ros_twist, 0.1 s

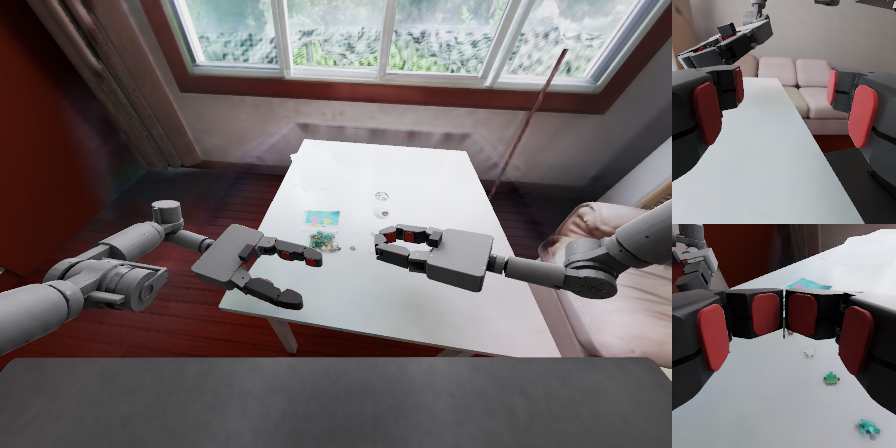R 567 -123 105, 52 79 -33, 78 -60 -21, 2. L 424 70 113, -33 -94 -1, -94 33 0, 106. Base. Camera 139 -1 646, 67 0 -75, 0 -100 0

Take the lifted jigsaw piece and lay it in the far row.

right_twist: {linear: {x: 0.142, y: -0.174, z: -0.055}, angular: {x: -0.20, y: 0.38, z: -0.27}}
right_gripper: {position: 0.000}
left_twist: {linear: {x: 0.000, y: 0.000, z: 0.000}, angular: {x: 0.00, y: 0.00, z: 0.00}}
left_gripper: {position: 0.105}
cmd_vel: {linear: {x: 0.000, y: 0.000}, angular: {z: 0.00}}
